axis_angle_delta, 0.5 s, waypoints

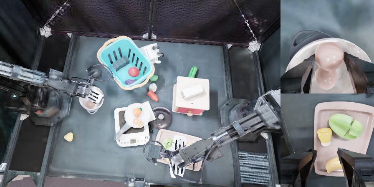R -201 -139 83, 1 -1 -100, 100 -10 2, 37. L 53 249 28, 20 -19 -96, -41 -91 9, 46. Camera -234 21 923, 34 1 -94, 7 -100 2

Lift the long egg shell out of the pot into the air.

right position: -0.1 0.1 0.4; rotation: 0.59 0.45 -0.67 0.8; gripper: 3.8
left position: -0.5 0.3 0.1; rotation: -0.55 -0.83 -0.06 12.2; gripper: 0.0
